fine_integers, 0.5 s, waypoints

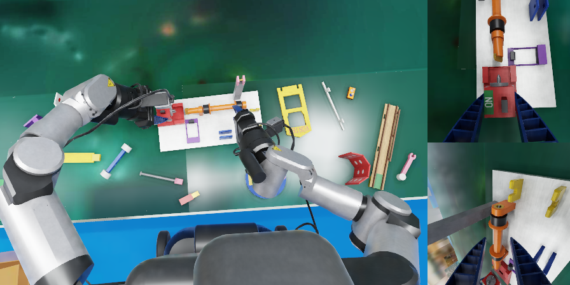R 422 -57 77, 69 21 -70, -70 -7 -71, 38. L 443 164 74, 3 -50 -87, -100 -5 0, 42. Camera 184 21 1071, 15 -1 -99, -6 -100 0
42210,-5728,7661,-18336,15662,-5494,3818,44294,16438,7431,19762,-18890,5344,4199

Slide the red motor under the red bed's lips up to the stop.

42195,-5702,7652,-18319,15657,-5494,3866,44397,16399,6441,19768,-18774,5323,3866
